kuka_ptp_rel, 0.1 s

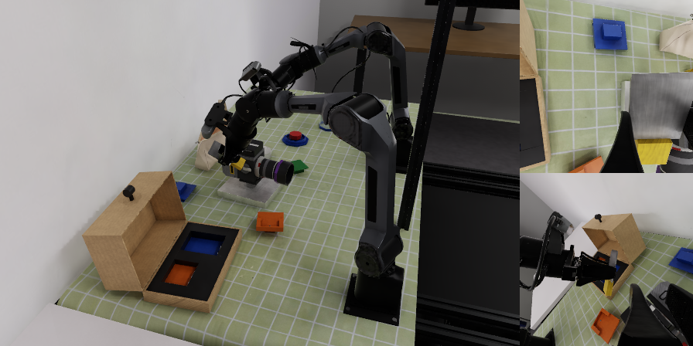R joints 10 106 -71 87 53 -73, 413 -45 227, 34 89 -31, 64 -46 -62, 27. L joints -24 101 -80 -10 41 -19, 408 105 178, 53 -32 -79, -4 -94 35, 46. Camera 0 1059 745, 27 -81 -52, -95 -32 0

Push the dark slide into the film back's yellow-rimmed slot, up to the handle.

R: GRIP(27.8)
L: PTP_REL {A1 -0.69, A2 0.74, A3 -1.58, A4 -0.70, A5 -0.65, A6 -3.61}
L: GRIP(0.0)
